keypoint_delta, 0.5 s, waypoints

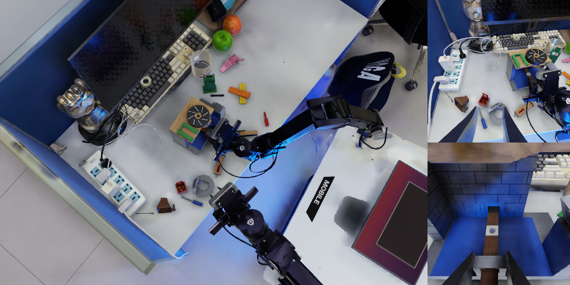R -14 1289 400, -80 33 50, 53 0 85, 32. L 7 1042 145, -61 45 65, 73 0 68, 26. Camera 1332, 0 96 27, 100 0 0

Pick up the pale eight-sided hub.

R500501500492498487508498513 L500500500503499504497500498
